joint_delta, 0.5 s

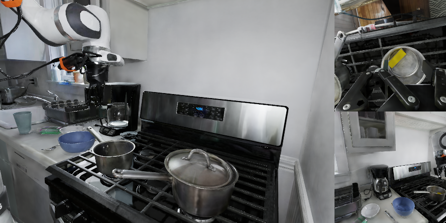R joints -2 -31 10 -152 -2 112 20, 322 20 249, -16 -13 -98, 21 96 -16, 66. Camera -65 -463 400, 85 47 -22, 49 -87 4

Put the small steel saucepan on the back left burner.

R456682579613461529763478
